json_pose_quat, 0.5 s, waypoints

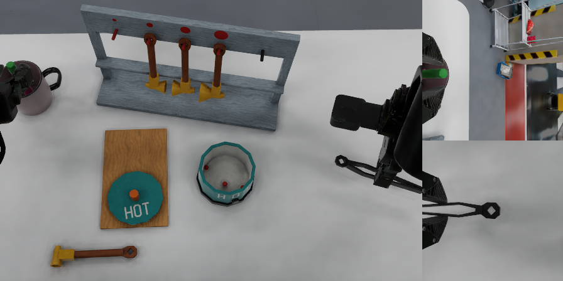R 437 -357 59, -3 -10 -99, 94 -35 0, 18. L 623 349 136, 84 6 -54, 8 -100 1, 32. Camera 147 2 865, 41 -4 -91, -2 -100 3
{"right": {"position": [0.437, -0.357, 0.059], "rotation": [0.031, 0.820, 0.570, -0.042], "gripper": 0.018}, "left": {"position": [0.623, 0.349, 0.136], "rotation": [0.014, -0.877, -0.037, -0.478], "gripper": 0.032}}

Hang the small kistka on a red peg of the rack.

{"right": {"position": [0.422, -0.234, 0.117], "rotation": [-0.077, 0.828, 0.541, 0.128], "gripper": 0.000}, "left": {"position": [0.599, 0.349, 0.171], "rotation": [0.015, -0.877, -0.037, -0.479], "gripper": 0.033}}
